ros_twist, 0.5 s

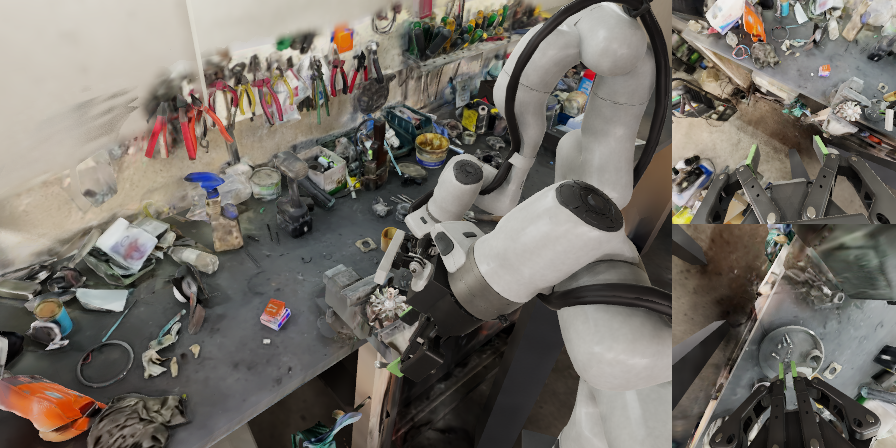R 369 -166 58, 25 -7 -96, 97 4 25, 13. L 346 356 397, 48 -2 -88, -2 -100 2, 88. Camera 324 808 997, 20 -74 -64, -96 -27 1

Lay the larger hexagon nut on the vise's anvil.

right_twist: {linear: {x: 0.063, y: 0.060, z: 0.125}, angular: {x: -0.06, y: 0.14, z: 0.10}}
right_gripper: {position: 0.000}
left_twist: {linear: {x: 0.000, y: 0.000, z: 0.000}, angular: {x: 0.00, y: 0.00, z: 0.00}}
left_gripper: {position: 0.088}
